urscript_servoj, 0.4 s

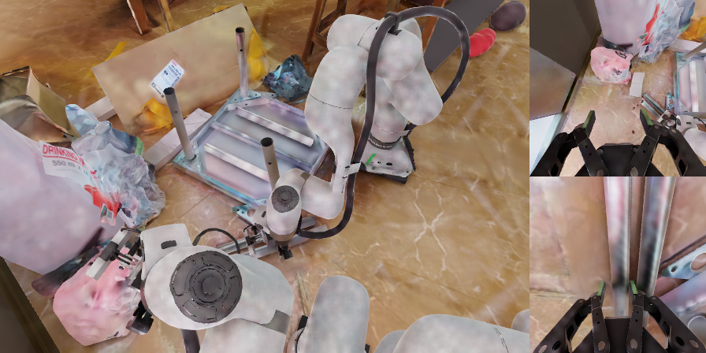R joints 48 30 19 -125 -21 152 41, 203 131 13, 0 0 -100, 69 -72 0, 48. L joints 5 -63 6 -160 1 127 10, 351 441 412, 50 0 -87, 0 -100 0, 85. Camera 100 490 1024, 22 -50 -84, -92 -40 0
servoj([0.8312, 0.5295, 0.3393, -2.1750, -0.3628, 2.6561, 0.7208]) # right
rq_move(111) # right
servoj([0.0867, -1.0979, 0.1001, -2.7882, 0.0162, 2.2090, 0.1822]) # left
rq_move(2) # left

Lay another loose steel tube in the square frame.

rq_move(254) # right
rq_move(0) # left
